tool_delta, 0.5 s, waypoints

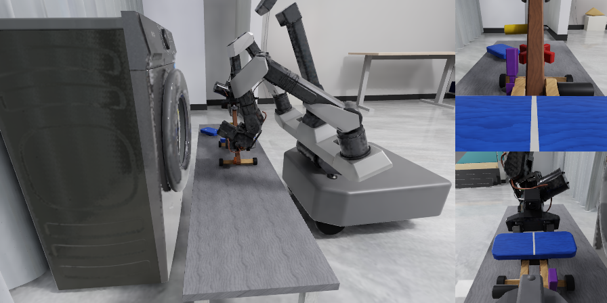R 31 286 1184, 5 46 -89, -100 1 -5, 21. L 43 379 991, -8 47 88, 100 0 8, 53. Camera 770, 0 37 93, 100 1 0

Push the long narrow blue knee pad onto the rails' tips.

R500500500500500500479 L507501512501493500459
